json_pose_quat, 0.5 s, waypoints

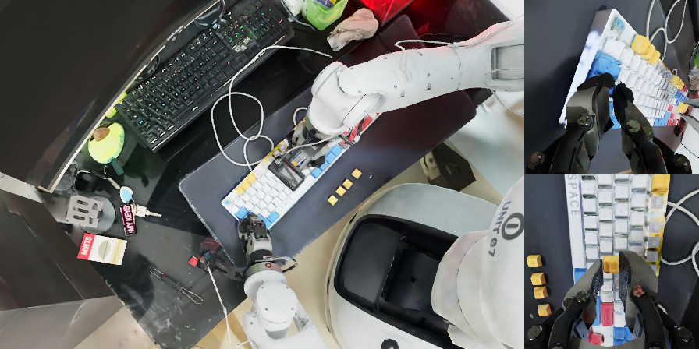R 403 -79 78, 16 41 -90, 94 -34 1, 14. L 444 63 41, 46 -65 -61, 8 -65 76, 0. Camera 379 167 1120, 7 -19 -98, -92 -39 0
{"right": {"position": [0.403, -0.079, 0.078], "rotation": [0.128, -0.798, -0.558, -0.188], "gripper": 0.014}, "left": {"position": [0.444, 0.063, 0.041], "rotation": [0.396, 0.887, 0.134, 0.197], "gripper": 0.000}}

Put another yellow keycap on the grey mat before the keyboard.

{"right": {"position": [0.276, -0.145, 0.065], "rotation": [0.132, -0.790, -0.570, -0.185], "gripper": 0.000}}
